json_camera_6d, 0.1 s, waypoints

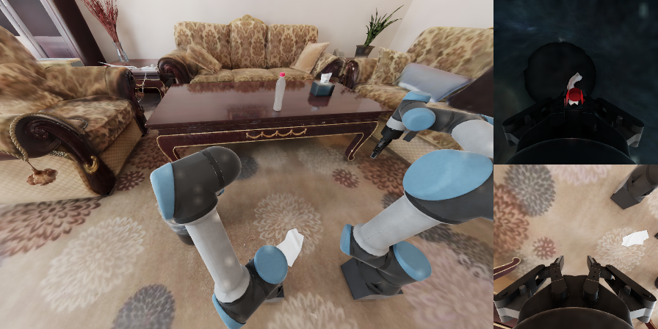R 684 -60 816, -1 73 68, -80 40 -44, 51. L -306 358 925, 12 84 53, 81 22 -54, 27. Camera 972, 1 -74 -68
{"right": {"position": [0.684, -0.060, 0.816], "rotation": [0.596, 0.548, -0.587, -0.803, 0.401, -0.441], "gripper": 0.051}, "left": {"position": [-0.306, 0.358, 0.925], "rotation": [0.574, -0.498, 0.651, 0.810, 0.224, -0.543], "gripper": 0.027}}

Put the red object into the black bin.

{"right": {"position": [0.684, -0.059, 0.817], "rotation": [0.595, 0.550, -0.586, -0.804, 0.396, -0.444], "gripper": 0.051}, "left": {"position": [-0.306, 0.354, 0.923], "rotation": [0.573, -0.497, 0.651, 0.810, 0.223, -0.543], "gripper": 0.051}}
